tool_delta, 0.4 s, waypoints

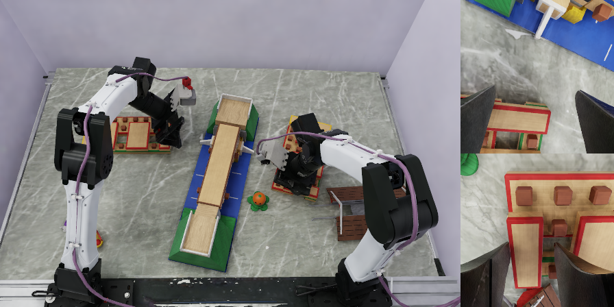R 213 942 481, -25 96 13, 29 -5 96, 46. L -122 910 628, 70 71 -2, 17 -19 -97, 86. Camera 974, 3 85 52, 100 -3 0

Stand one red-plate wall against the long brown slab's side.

R495496492503497501501 L485486461535489470501
